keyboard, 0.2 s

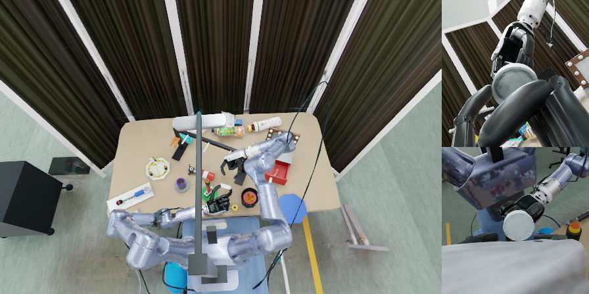R 30 1067 436, -29 45 -85, -88 21 42, 48, tips -12 88 136, -25 122 153, -27 73 96, -43 81 86, -57 79 69. L 4 1103 385, 27 -40 87, 84 54 -1, 52, tips 24 79 132, 44 121 147, 37 72 85, 53 78 76, 67 77 62. Camera 1331, -1 88 48, 100 1 0

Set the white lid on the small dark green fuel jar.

R> z7 L> d6 r2 w1 i2 e1 j1 x50
